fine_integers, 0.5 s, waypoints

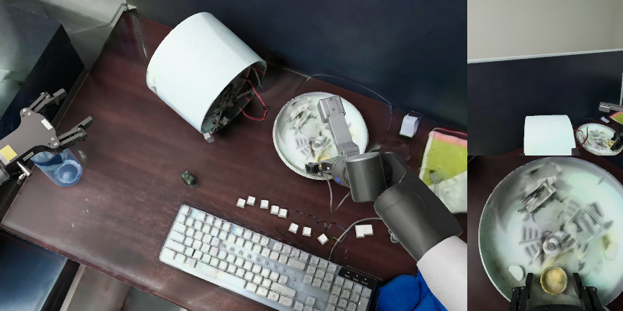R 540 13 25, 33 24 -91, 57 -82 -1, 54. L 347 439 325, 91 -39 -12, -39 -92 -1, 65. Camera 113 54 1089, 32 13 -94, 38 -92 0
53958,1263,2540,-28180,-8804,-5975,5379,34706,43922,32537,21275,-4430,18927,6452

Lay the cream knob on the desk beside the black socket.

54009,1435,2521,-28163,-8903,-6086,0,34706,43941,32518,21262,-4441,18925,6584
